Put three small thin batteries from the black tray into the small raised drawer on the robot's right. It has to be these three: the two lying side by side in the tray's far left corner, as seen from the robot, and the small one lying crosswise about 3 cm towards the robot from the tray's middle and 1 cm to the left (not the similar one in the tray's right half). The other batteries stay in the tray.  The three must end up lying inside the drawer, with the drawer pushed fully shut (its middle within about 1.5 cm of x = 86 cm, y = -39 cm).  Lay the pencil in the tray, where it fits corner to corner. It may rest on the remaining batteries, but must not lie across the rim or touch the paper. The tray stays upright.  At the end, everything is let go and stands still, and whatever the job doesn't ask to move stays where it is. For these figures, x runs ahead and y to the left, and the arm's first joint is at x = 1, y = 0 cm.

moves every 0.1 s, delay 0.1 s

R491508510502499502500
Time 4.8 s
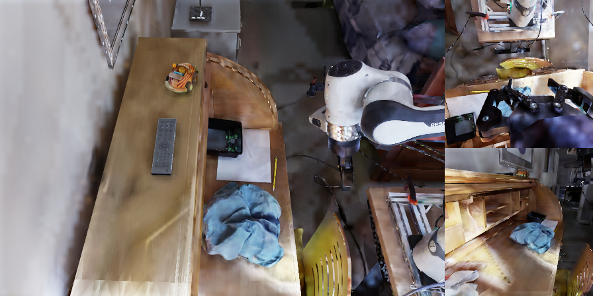C551 R582709389521596481489483402084e682626371

R482515519504499505500
R475522528506498506500
R473526534507498507500
R472527537508497507500
R472527537508497507500
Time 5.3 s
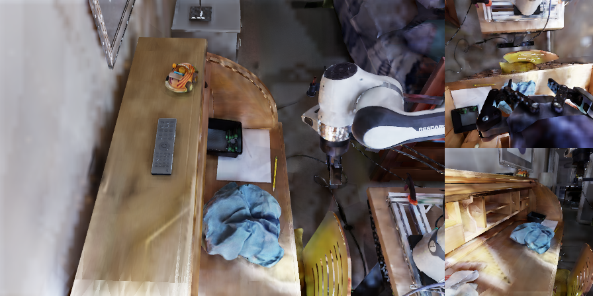C551 R574716397513598488490489401084e677626372

R473526537508496507500
R473525536508496507500
R472525536508496507500
R472525536508497507500
R472525537508497507500
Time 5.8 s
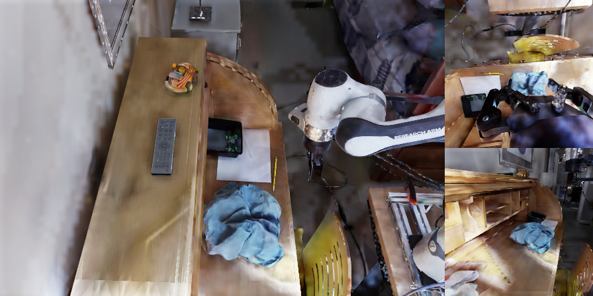C551 R563725409504600497493497400084e669626373

R472525537508497507500
R472525537508496507500
R472525537508496507500
R472525536508496506500
R472525536507497506500
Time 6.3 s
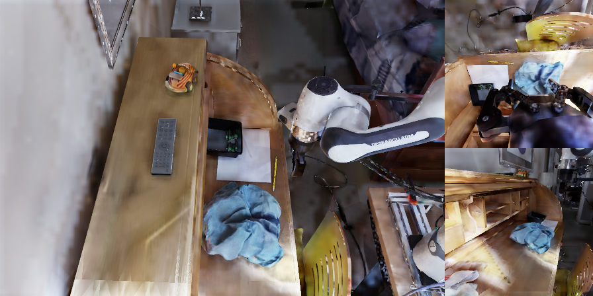C551 R552735421493600506495506400084e660628374

R471524537506497505500
R469523538505497505500
R467523538504497505495
R465524537502498505495
R465524536502498505500
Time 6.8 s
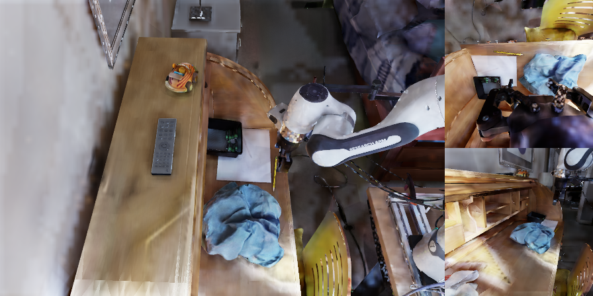C551 R542746434486598512496512401079e646632377

R464525537501498504500
R464525537500498504500
R463525537500499504500
R462525536499499504494
R461526535499498504494
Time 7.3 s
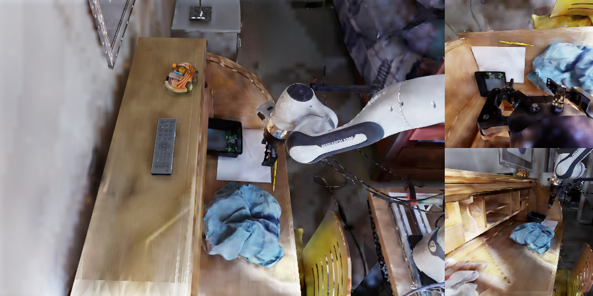C551 R533754445482597513496512401078e634638381

R460526534499498504495
R460526535499498504500
R460526535499498504500
R460526535498498504500
R459527534498498504493
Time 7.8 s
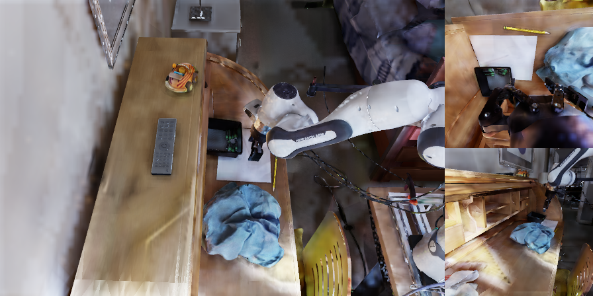C551 R522764456478597512496511401073e622649388

R459528533498498504493
R462526529498498504500
R462529525498498503500
R463529521498498503500
R465528517498499502500
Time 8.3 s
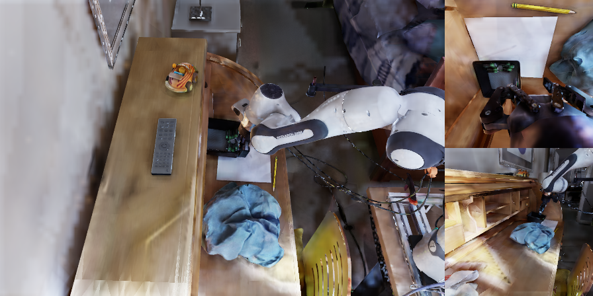C551 R512774467475596512496511401066e614661395

R472521512498499502500
R475518510
R478514508498499501500
R480512507497499501500
R483511505497499501500
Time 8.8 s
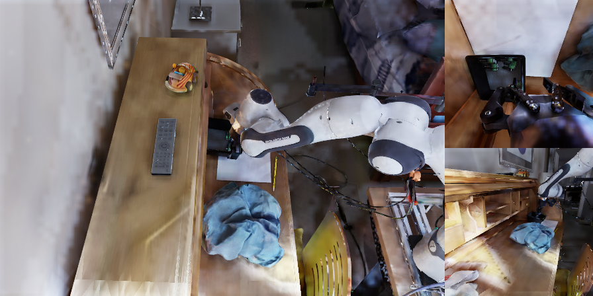C551 R505782470475596512496512401066e609672399

R485509505497499501500
R486508504
R487507503
R487506503
R488506502
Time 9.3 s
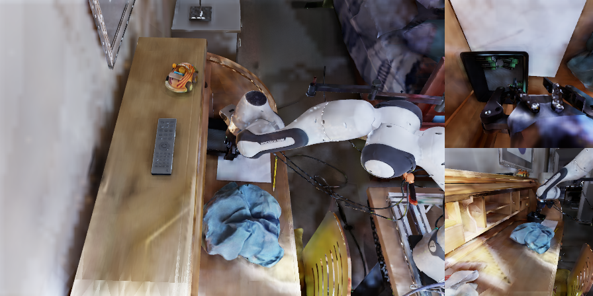C551 R502786472474596512497511401066e607677400

R490504502
R492502501
R493500500
R494499499
R495498499
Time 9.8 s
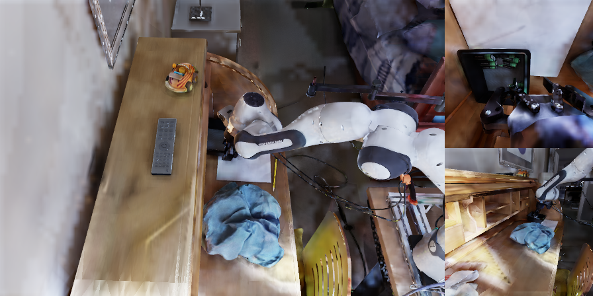C551 R501787472474596511497511401066e606680401

R496499500
R498500500
hold
hold
hold
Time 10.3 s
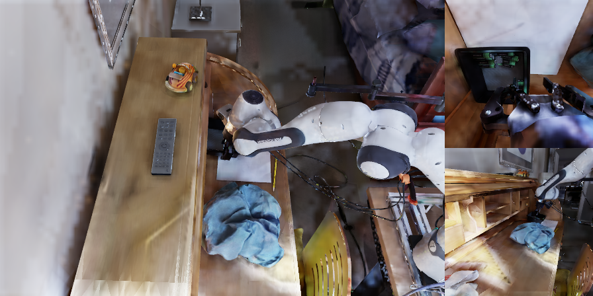C551 R500787472474596509496509400066e606681402

hold
hold
hold
R498510497
R496521495
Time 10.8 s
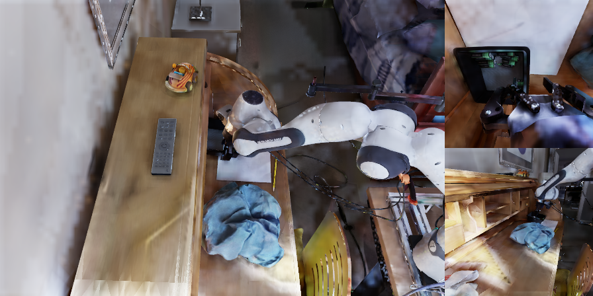C551 R500788472474596509497509400066e606682402

R494530493
R491535493
R489529495
R488522497502501502500
R487513499503501502500
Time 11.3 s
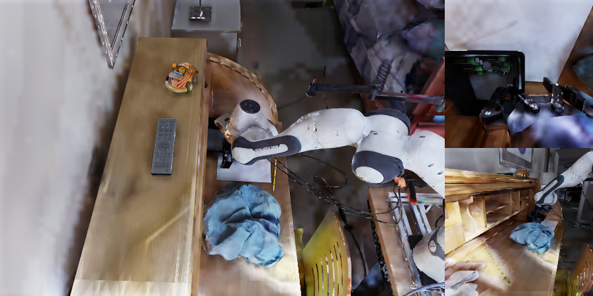C551 R499799468475597507499507400066e604687403

R487506500502501502500
R487502501502502502500
R487500501502502502500
R489500501
R490500500
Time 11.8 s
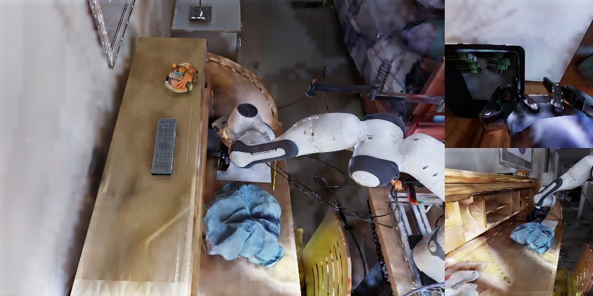C551 R495800468473596508500508400066e603691403

R491501500
R492501500
R493501499
R494501499
R494501500
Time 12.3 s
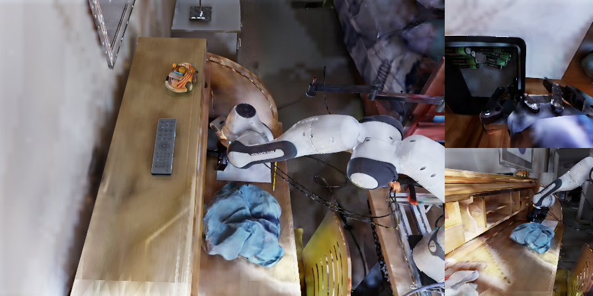C551 R493800468472596508500508400066e603694403

R495500501
R495500502
R496501503501503499500
R496501504501503499500
R497501505501503499500
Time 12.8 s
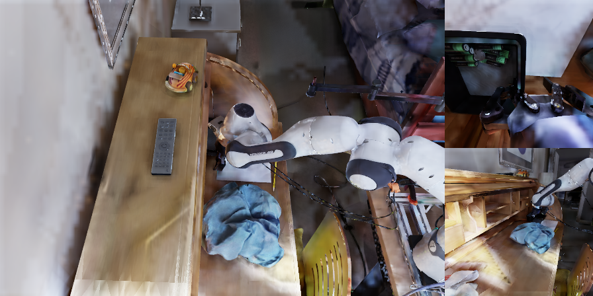C551 R492799468472596508500508400066e602695403

R497500506502502499500
R497500507502502499500
R497500507502502499500
R497500508502503499500
R498500508502503499500
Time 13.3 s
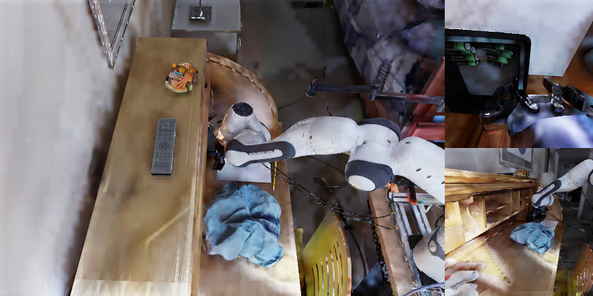C551 R491800469472596507500507400066e602697403

R498499508502503499500
R498499509502502499500
R497499509502502499500
R497500509503502499500
R497500509503502499500
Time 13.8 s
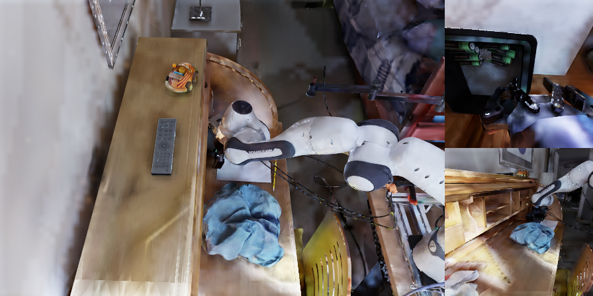C551 R490799471472596507499507400066e603700404

R498500508503502499500
R498500508503502499500
R498500509503502499500
R498500509503502499500
R499500509503502499500
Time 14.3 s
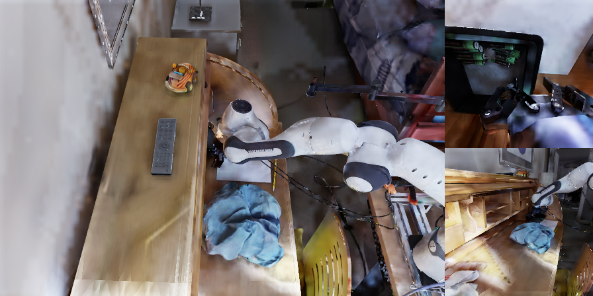C551 R490799472472596507499507400066e603701405

R500500508503502499500
R504499507503502498500
R508499505502502498500
R512497504502502498500
R515496503502502498500
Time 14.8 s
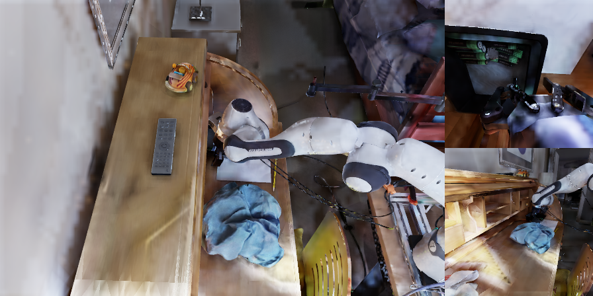C551 R490799473472596507499507400066e603702406

R516495501502502498500
R517493500502501498500
R517492498502501498500
R517491497
R517490496
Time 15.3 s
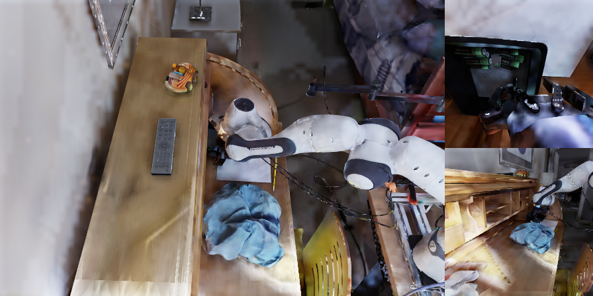C551 R493799474473596507498507400066e603698406

R515491496
R513492495
R510494495
R508495495
R507495496
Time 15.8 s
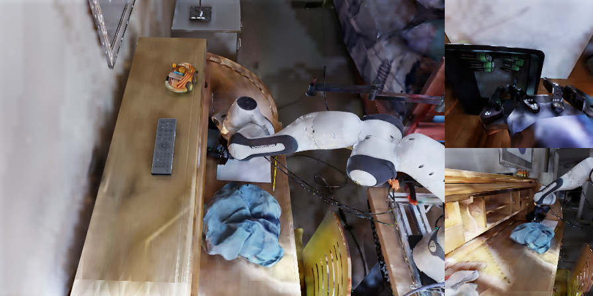C551 R495798474473596507498507400066e604694405

R506495497
R507498496
R509502497
R510506498
R508508500
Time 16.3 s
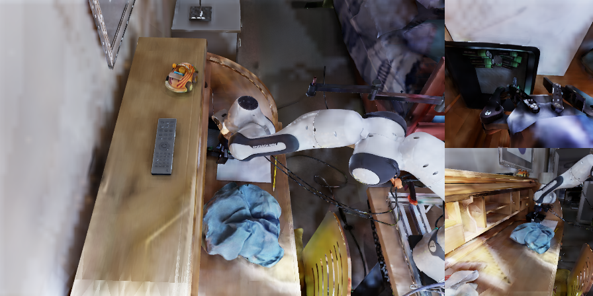C551 R496795473472596508498508400066e604691404

R505506502
R502503502
R500501502
R498500502
R498500501
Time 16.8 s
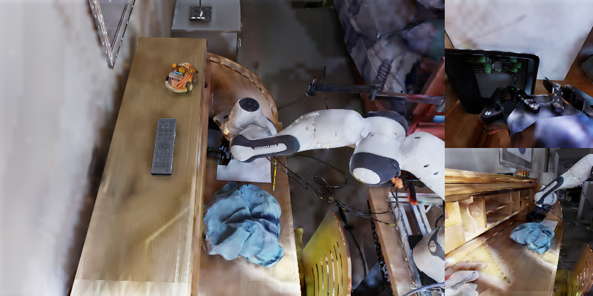C551 R498797473474596509498509400066e604690404

R498500501
R498500501
R498500501
R498500501
R498500501
R498500501
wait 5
R496503498500501502500
R491505495501501503500
R488506493501502504500
R486507490501502505500
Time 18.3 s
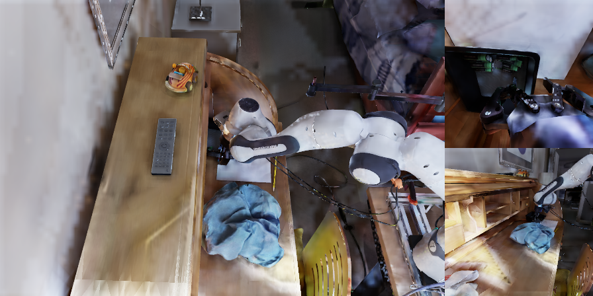C551 R496797472472596510497510401066e604691403

R485508489500502505500
R485507490500502506500
R485506491499502505500
R485505493499502505500
R485504495499502504500
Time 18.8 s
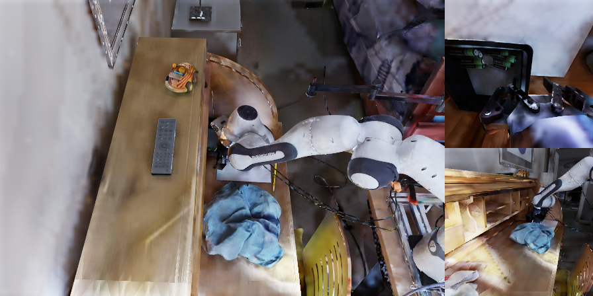C551 R491799469469594513495512401066e602693402

R485503496499501504500
R486502497499501503500
R486501498498501503500
R487501499
R488501499
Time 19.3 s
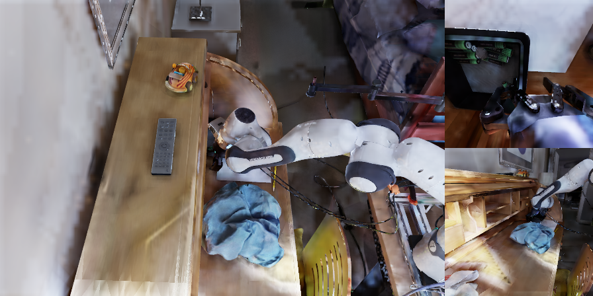C551 R488799469467593513494512401066e602696402

R490501498
R490501499
R492501500
R493501501
R495501504
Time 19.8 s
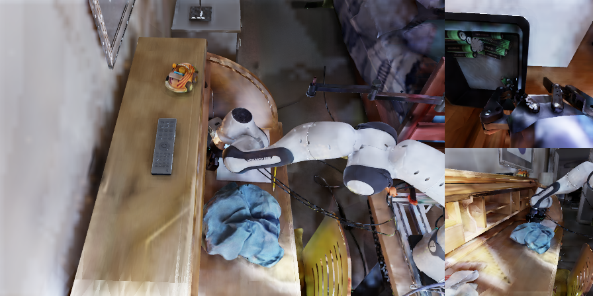C551 R484799469466593513494511401066e601701402

R496502506
R498502507
R498502508
R499501508
R499501508
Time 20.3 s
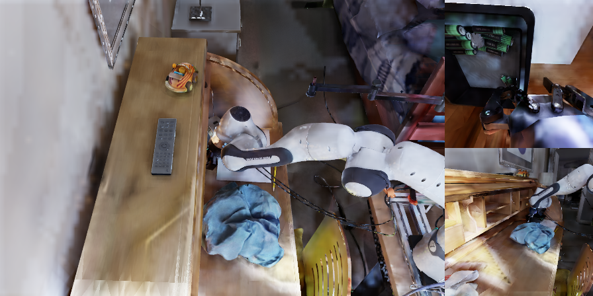C551 R483799470466593512494511401066e601704403

R500501509499501501500
R500501509
R500501510499502501500
R500501510499502502500
R500501510499502502500
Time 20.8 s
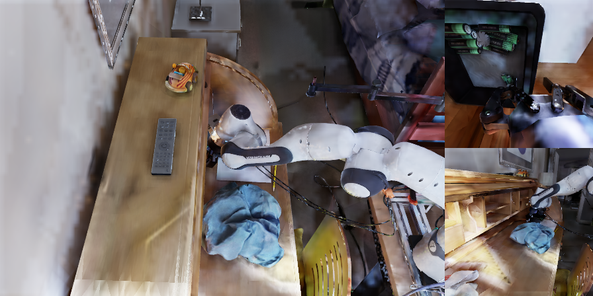C551 R483798473465593513493511401066e602706404

R500501510499502502500
R500501509498502503500
R500501509498502503500
R500501506498501503500
R499501504498501503500
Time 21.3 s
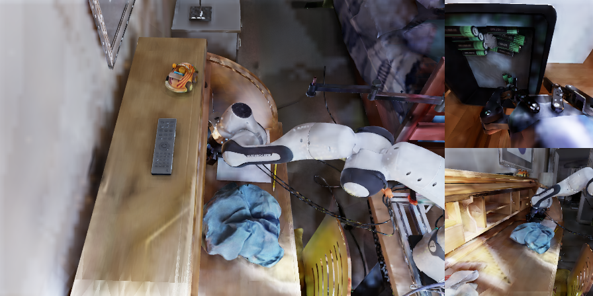C551 R483798476464592514491512401066e603708405

R498501501498501503500
R497501500498500503500
R497501500498500503500
R497501500498500503500
R497501500498500502500
R498500500
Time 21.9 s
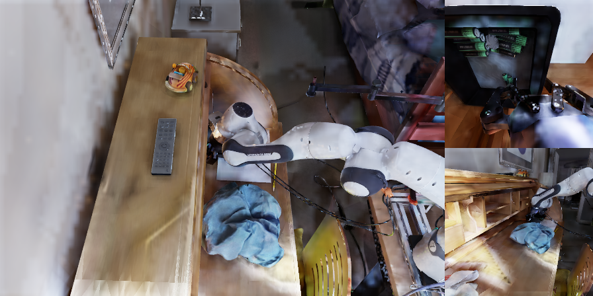C551 R483799477463592514490511401066e603708406

hold
hold
hold
hold
hold
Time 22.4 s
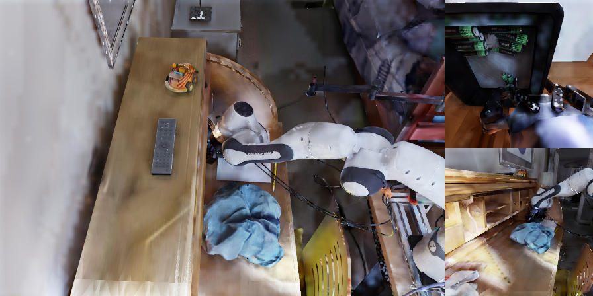C551 R483799477462591513490510401066e603709406

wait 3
R502497497
R504493496
R510492495499502499500
R515491494499503498500
R521491492499503498500
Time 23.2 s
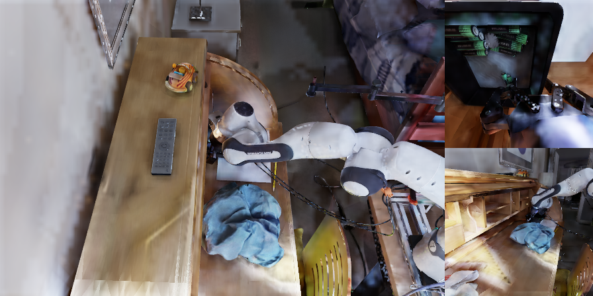C551 R484798477462592512490509401066e603706406

R524492490499503497500
R526493487498501497506
R527494485498499497506
R527494483498498498508
R527494483498498498500
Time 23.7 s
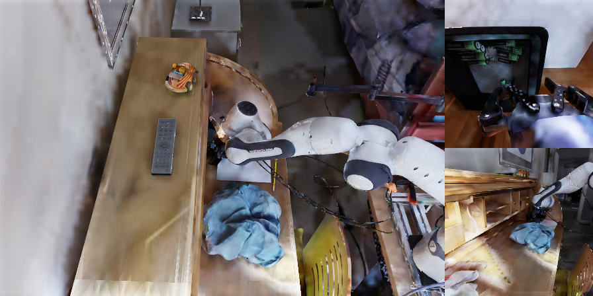C551 R489798474464593510490507401073e603698405

R527494483497498498507
R526494485498498498500
R523493487498498499500
R519493491
R518493491
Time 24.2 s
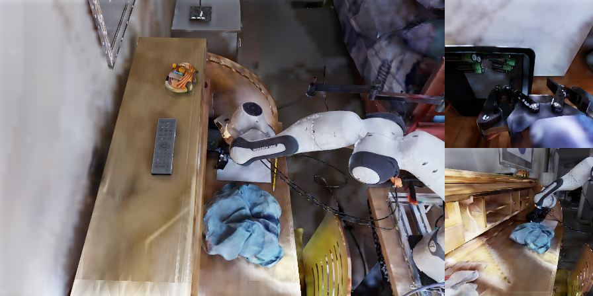C551 R494799470465594506494504400080e604691405

R517493492499499499500
R517494491
R517494491
R516493492
R514493494
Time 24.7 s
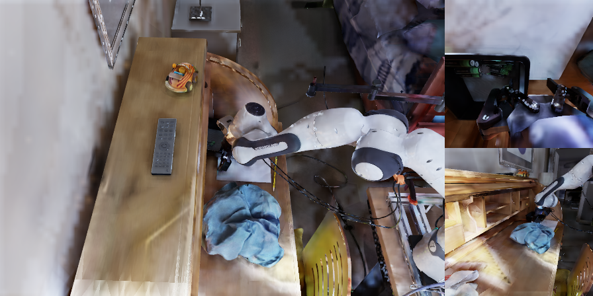C551 R496800468466594504495503400080e605688405

R512492496
R510492497
R510492498
R509493498
R510496497
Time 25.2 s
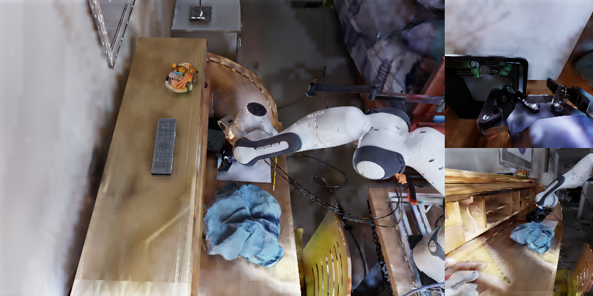C551 R496797468465593505495503400080e606686405

R511501495
R510506495
R507507497
R504506498
R501503500
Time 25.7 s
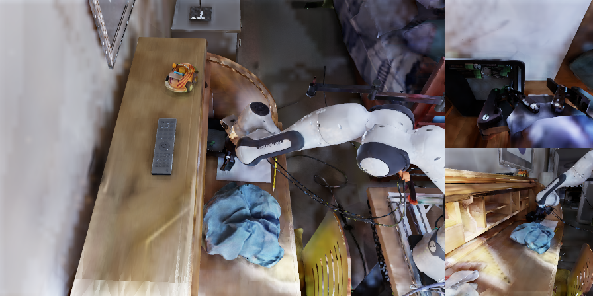C551 R500798467466594505495503400080e606683404

R499501501
R497499501
R497499502
R497499502
R498500501
R498500501
R498500501
R498500501
R498501501
R499502501
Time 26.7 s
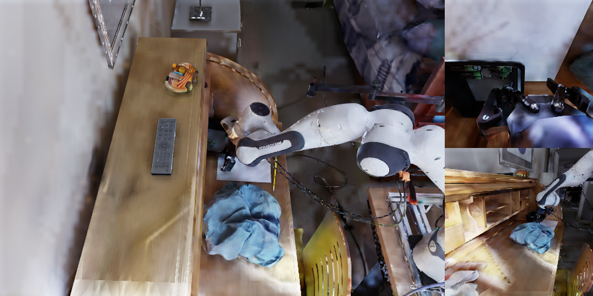C551 R499797467466594505494503400080e606683405

R499502501
R499502500
R499506500
R499509500
R498512501
R497514501
R497512503
R498509505
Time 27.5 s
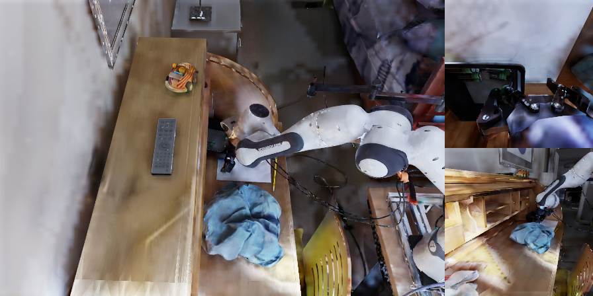C551 R499800467466594505495503400080e606685405

R499505508
R500503509
R501502510500499500500
R501502509
R501503509
